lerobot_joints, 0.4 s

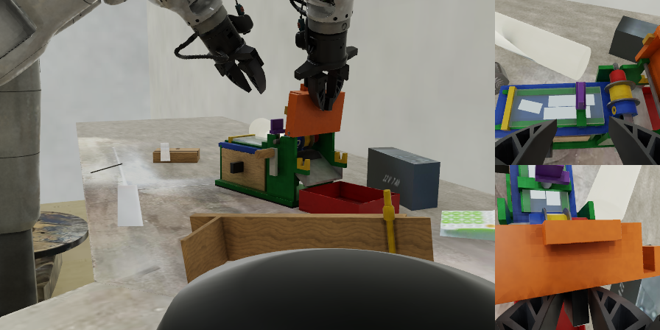R joints 36 -69 -59 -57 70 -9 63, 590 -144 214, 22 40 -89, 93 19 31, 19. L joints 146 81 -164 -95 -174 -9 83, 483 -20 239, 62 17 -77, 27 -96 1, 53. Camera 49 -1060 294, 37 91 -19, 93 -37 0
{"right_j1.pos": 36.4, "right_j2.pos": -69.1, "right_j3.pos": -59.2, "right_j4.pos": -56.7, "right_j5.pos": 70.1, "right_j6.pos": -8.6, "right_j7.pos": 63.0, "right_grip.pos": 22, "left_j1.pos": 145.6, "left_j2.pos": 80.6, "left_j3.pos": -163.8, "left_j4.pos": -94.6, "left_j5.pos": -174.0, "left_j6.pos": -9.5, "left_j7.pos": 83.0, "left_grip.pos": 60}

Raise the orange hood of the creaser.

{"right_j1.pos": 30.2, "right_j2.pos": -65.4, "right_j3.pos": -56.5, "right_j4.pos": -50.1, "right_j5.pos": 75.2, "right_j6.pos": -13.7, "right_j7.pos": 67.2, "right_grip.pos": 0, "left_j1.pos": 145.6, "left_j2.pos": 80.6, "left_j3.pos": -163.8, "left_j4.pos": -94.6, "left_j5.pos": -174.0, "left_j6.pos": -9.5, "left_j7.pos": 83.0, "left_grip.pos": 61}
